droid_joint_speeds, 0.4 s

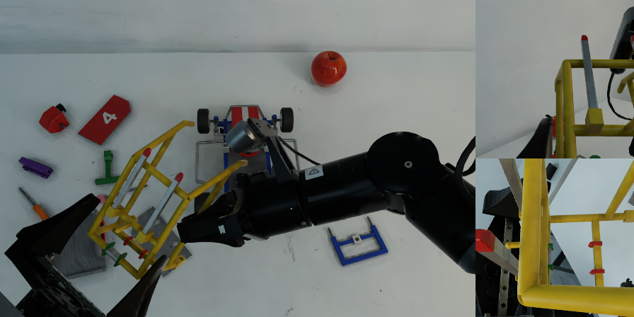R joints 31 96 -80 70 61 -34, 259 71 284, -8 91 -41, 54 -31 -78, 7. L joints -20 43 -20 34 -34 -28, 234 134 326, 77 -63 15, -62 -78 -9, 88. Camera 97 23 684, 53 0 -85, -1 -100 0

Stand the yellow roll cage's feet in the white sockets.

[0.00, 0.00, 0.00, 0.00, 0.00, 0.00, 1.00, -0.10, 0.16, -0.07, -0.21, -0.03, 0.22, 0.11]
